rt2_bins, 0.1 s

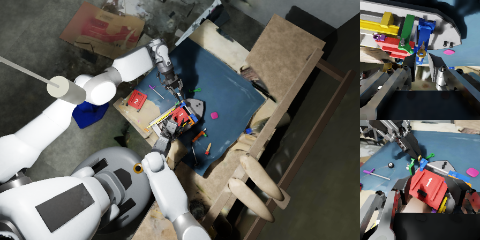R 542 82 122, 72 41 -55, 50 -87 0, 60. L 618 155 91, -6 -75 -66, 99 4 -14, 23. Camera 463 -40 1087, 8 11 -99, 81 -59 0

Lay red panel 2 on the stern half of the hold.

0 128 128 128 128 128 128 99 128 127 128 128 128 128 197
